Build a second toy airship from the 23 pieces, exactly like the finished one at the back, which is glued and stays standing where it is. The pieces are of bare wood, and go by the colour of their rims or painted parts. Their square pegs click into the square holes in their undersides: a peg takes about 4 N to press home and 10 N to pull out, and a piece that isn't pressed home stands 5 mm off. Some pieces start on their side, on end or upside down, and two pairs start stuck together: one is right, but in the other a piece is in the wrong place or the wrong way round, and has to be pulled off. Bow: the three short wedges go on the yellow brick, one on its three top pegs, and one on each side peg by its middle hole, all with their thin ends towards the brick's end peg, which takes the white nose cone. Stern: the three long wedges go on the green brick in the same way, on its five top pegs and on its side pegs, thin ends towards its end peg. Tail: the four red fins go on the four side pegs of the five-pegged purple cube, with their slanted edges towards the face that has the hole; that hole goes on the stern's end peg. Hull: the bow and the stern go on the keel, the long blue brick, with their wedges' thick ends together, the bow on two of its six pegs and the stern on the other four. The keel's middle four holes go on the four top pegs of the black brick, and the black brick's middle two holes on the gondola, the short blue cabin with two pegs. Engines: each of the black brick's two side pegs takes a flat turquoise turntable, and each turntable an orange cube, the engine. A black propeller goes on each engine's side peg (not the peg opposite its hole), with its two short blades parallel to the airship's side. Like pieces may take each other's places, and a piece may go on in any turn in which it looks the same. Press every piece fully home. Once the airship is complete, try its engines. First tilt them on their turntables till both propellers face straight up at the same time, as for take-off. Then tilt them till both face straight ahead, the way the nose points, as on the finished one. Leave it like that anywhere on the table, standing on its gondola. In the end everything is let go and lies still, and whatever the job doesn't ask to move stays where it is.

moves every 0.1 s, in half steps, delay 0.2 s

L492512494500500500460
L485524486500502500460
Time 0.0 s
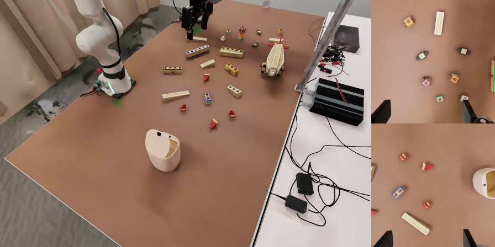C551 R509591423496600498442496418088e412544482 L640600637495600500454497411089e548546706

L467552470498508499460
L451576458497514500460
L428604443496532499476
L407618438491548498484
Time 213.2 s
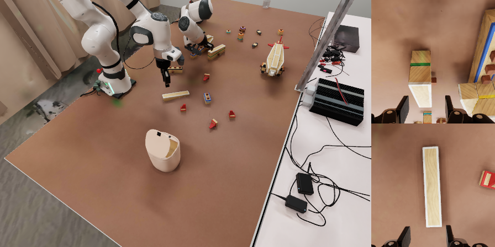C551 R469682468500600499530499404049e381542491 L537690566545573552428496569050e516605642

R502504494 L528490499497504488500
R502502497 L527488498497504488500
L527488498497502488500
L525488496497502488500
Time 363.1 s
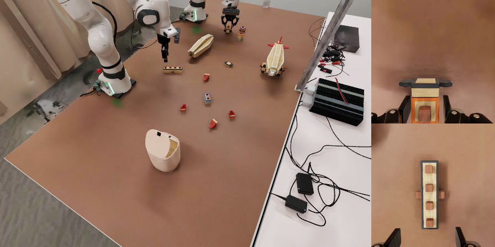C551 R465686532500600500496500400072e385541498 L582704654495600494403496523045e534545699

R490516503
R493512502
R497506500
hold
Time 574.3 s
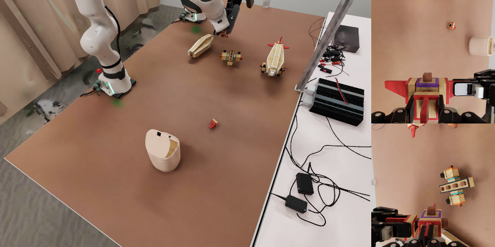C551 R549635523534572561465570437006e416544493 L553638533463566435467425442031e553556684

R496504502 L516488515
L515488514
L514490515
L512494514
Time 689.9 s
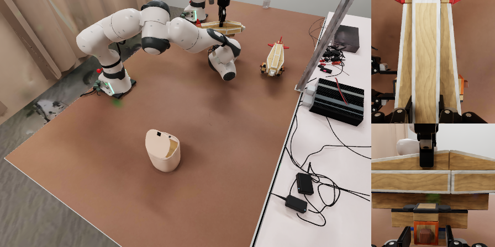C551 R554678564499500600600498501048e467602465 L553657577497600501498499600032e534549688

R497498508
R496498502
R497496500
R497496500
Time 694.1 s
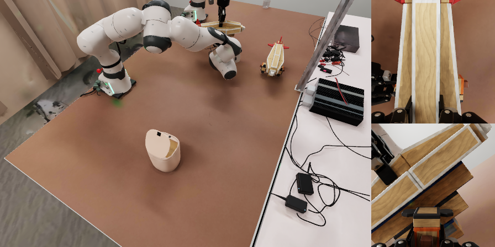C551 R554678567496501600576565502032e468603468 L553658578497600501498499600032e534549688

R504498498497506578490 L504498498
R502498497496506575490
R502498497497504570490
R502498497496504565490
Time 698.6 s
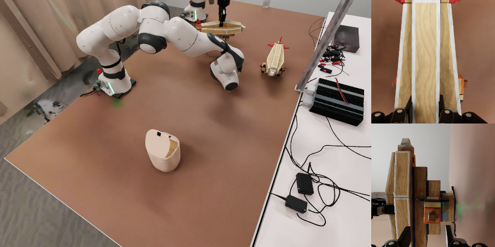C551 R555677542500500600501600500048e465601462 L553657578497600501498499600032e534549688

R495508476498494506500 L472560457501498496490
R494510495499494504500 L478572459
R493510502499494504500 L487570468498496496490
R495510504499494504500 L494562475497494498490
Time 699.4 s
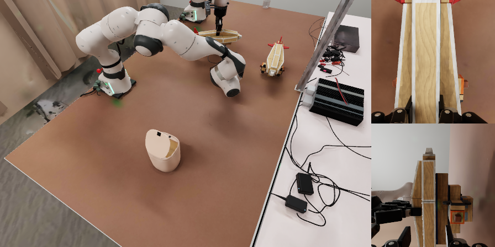C551 R555676531499500600500600500048e463601458 L549670573497600503500497600032e535553680

R502506501 L498516489495496496490
L497514488495496496490
L497512490497496498490
L496512492497496498490
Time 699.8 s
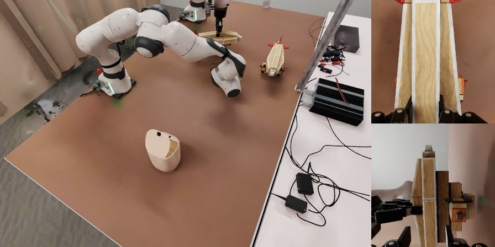C551 R555678532498500600499600500048e464603459 L549671573498600502500498600032e536554679

L496512492497496498490
L496512492497496498490
L496512495
L497510498
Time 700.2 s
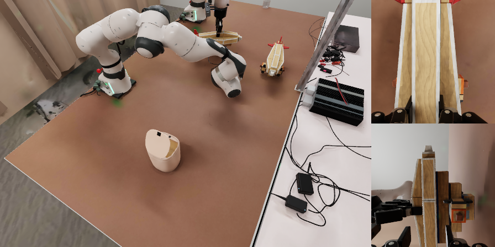C551 R555678532498500600499600500048e464603459 L549671572498600502500498600032e536554679

L499506502
hold
L504498505
L504498505
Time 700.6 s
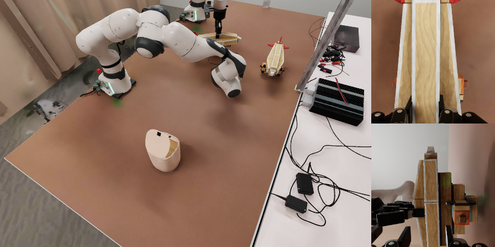C551 R555678532498500600499600500048e464603459 L548673571498600501498499600032e536554678

L502498504
L502496504
L499496504
L499496504
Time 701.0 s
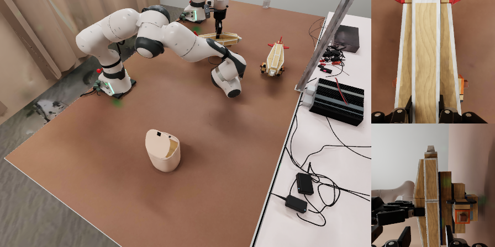C551 R555678532498500600499600500048e464603459 L549673571499600501498499600032e535554678

L499496504
L499496504
L500496503
L500496503
L500496503
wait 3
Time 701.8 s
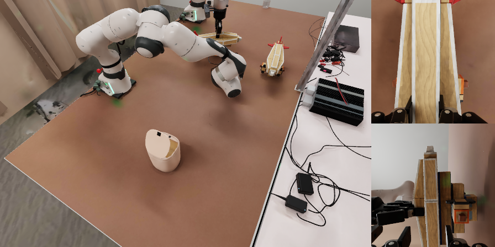C551 R555678532498500600499600500048e464603459 L549673572499600501498499600032e535554678

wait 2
L500508497
L500514497
L500518497
L500522497
L501526496
L502522494
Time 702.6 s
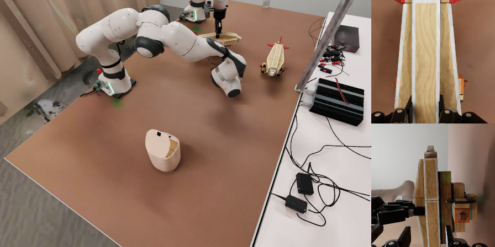C551 R555678532497501600499600499048e464603459 L549674572499600501498499600032e535554679

L502522491
L503522490
L501520488
L501518488
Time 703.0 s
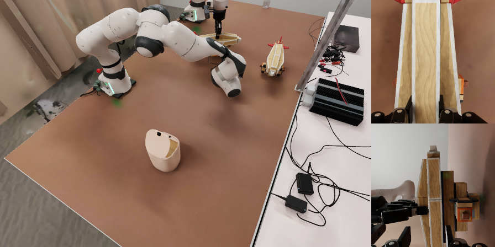C551 R554678532497501600499600499048e464603459 L549675573499600501498499600032e535554678

L501516488
L501514488
L501514488
L500512490
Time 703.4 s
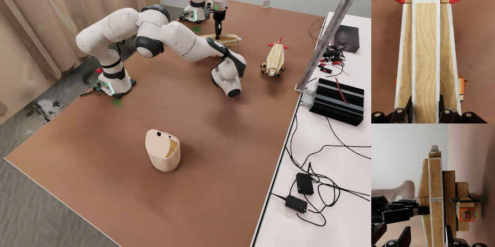C551 R554678532497501600499600499048e464603459 L549676573499600501498499600032e535554678

L500508490
L502502491
L502502491
L500502493
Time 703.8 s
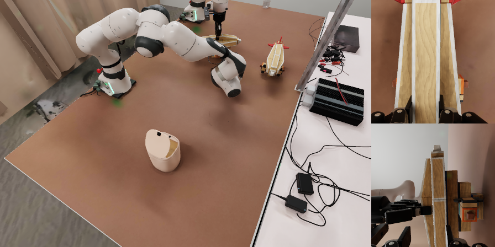C551 R554678532497501600499600499048e464603459 L549677573499600501499499600032e536555677

L501500496
hold
hold
hold
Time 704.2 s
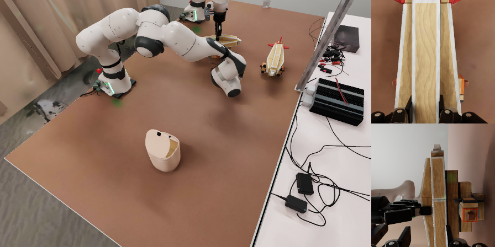C551 R554678532497501600499600499048e464603459 L549677571499600500498500600032e536555677

L498500503
L498500503
L498500503
L498500503
L499500504
L499502504
L499500502500500500514
L499498502500500500513
L499498502500500500513
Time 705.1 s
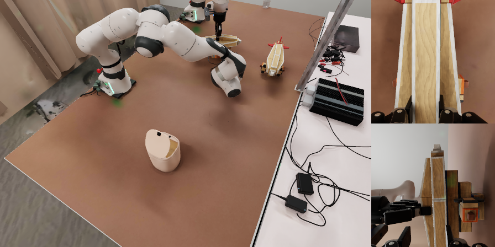C551 R555678532497501600499600499048e464603459 L549677571499600500498500600032e536555676

L500500503500500500507
L500494507
L499490512
L499464512
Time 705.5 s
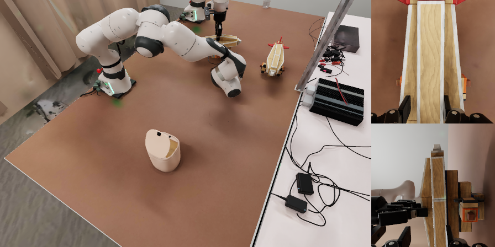C551 R554678532497501600499600499048e464603459 L549676570499600500498500600045e536555676

L499440512
L499418512
L499406512
L498418513
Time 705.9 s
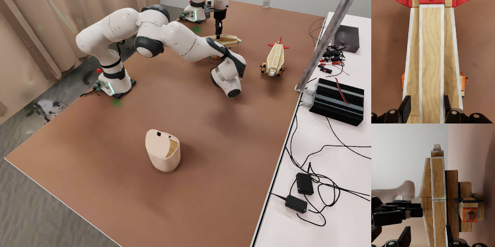C551 R554678532497501600499600499048e464603459 L549671570499600500498500600045e535554678

L498434513
L496458512
L494476511
L493488510
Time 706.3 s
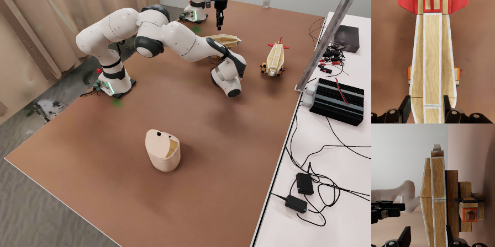C551 R554678532497501600499600499048e464603459 L550658570501600500498500600045e534551682

L494492508
L494496508
L494498508
L493502510
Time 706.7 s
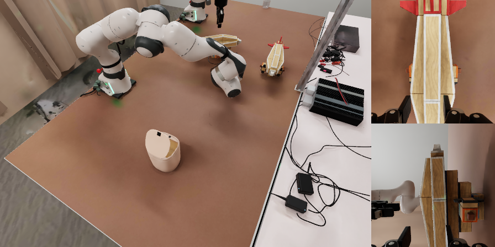C551 R555678532498501600499600499048e464603459 L550655570501600500498500600045e534551684

L493502510
L493502510
L493502510
L491502508
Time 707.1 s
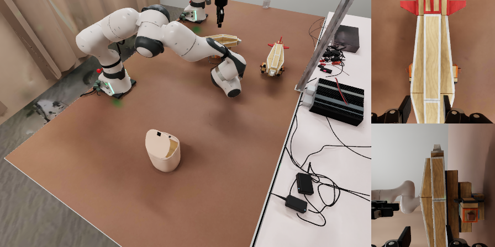C551 R555678532498501600499600499048e464603459 L550654570501600500498500600045e534551684

L494502508
L495502506
L499502504
hold
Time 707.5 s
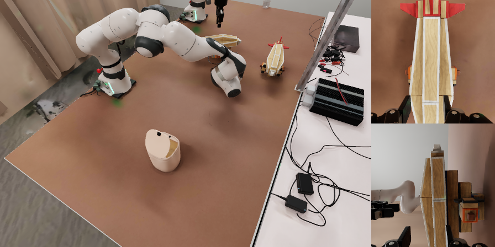C551 R555678532498501600499600499048e464603459 L549654571499600501497499600045e534551684

hold
hold
L501502496
L501502496
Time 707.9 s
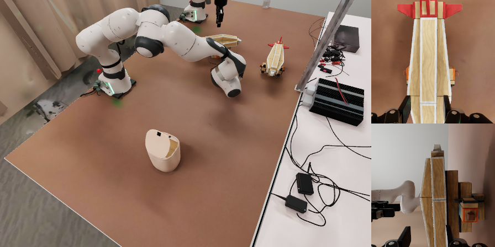C551 R555678532498501600499600499048e464603459 L549654572499600501498499600045e534550685

L501502496
L501502496
hold
hold
hold
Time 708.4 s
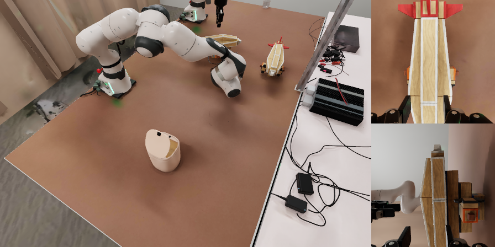C551 R555678532498501600499600499048e464603459 L549655571499600500498500600045e534550685

hold
hold
hold
hold
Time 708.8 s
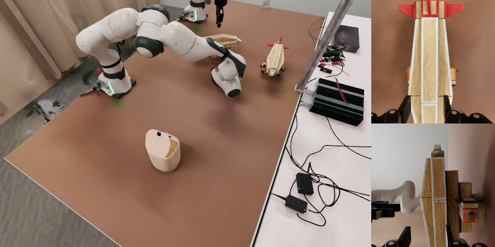C551 R555678532498501600499600499048e464603459 L549655571499600500498500600045e534550685

hold
hold
hold
hold
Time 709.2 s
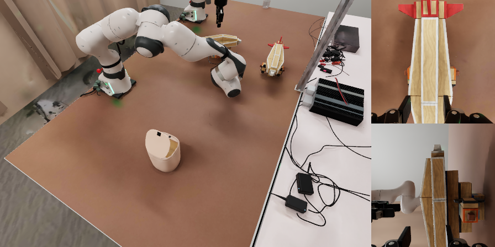C551 R555678532498501600499600499048e464603459 L549655571499600500498500600045e534550685

hold
hold
hold
hold
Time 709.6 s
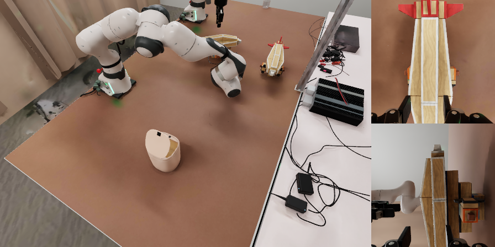C551 R555678532498501600499600499048e464603459 L549655571499600500498500600045e534550685

done
